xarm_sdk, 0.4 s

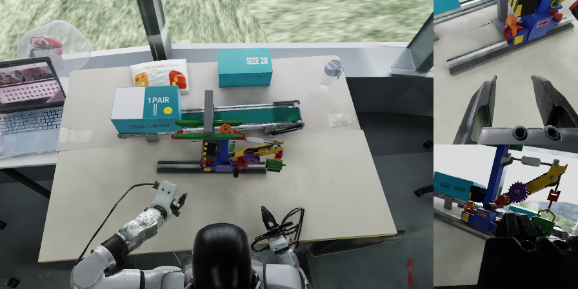R 209 -127 127, 89 37 28, 29 -92 27, 0. L 267 131 142, 69 -38 -62, -47 -88 1, 38. Camera -30 8 1063, 45 0 -90, -3 -100 -2
right.set_servo_cartesian([209.1, -127.0, 126.8, 44.0, -66.7, 156.0])
right.set_gripper_position(0)
left.set_servo_cartesian([266.9, 131.0, 141.6, 178.9, -52.0, -27.2])
left.set_gripper_position(388)

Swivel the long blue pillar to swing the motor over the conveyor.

right.set_servo_cartesian([209.2, -127.1, 126.7, 44.0, -66.7, 155.9])
left.set_servo_cartesian([267.4, 164.4, 141.5, 180.1, -45.3, -30.2])
left.set_gripper_position(389)
